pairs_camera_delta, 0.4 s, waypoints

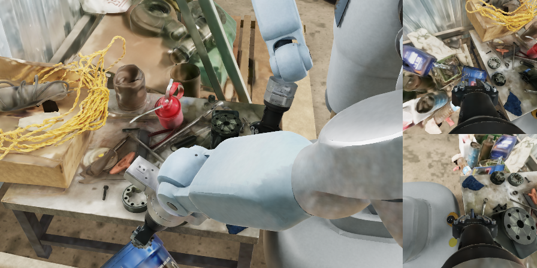R 149 84 1140, -24 88 40, -93 -33 15, 13. L -126 215 848, -37 50 78, 48 -62 62, 29. Camera 891, 0 -71 -70

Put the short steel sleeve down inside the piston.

R: position x=-9 y=-81 z=-74 rotation rx=-0.2 ry=-0.2 rz=+0.4 grip=-13 | L: position x=+0 y=+0 z=+0 rotation rx=+0.1 ry=+0.1 rz=+0.0 grip=-1
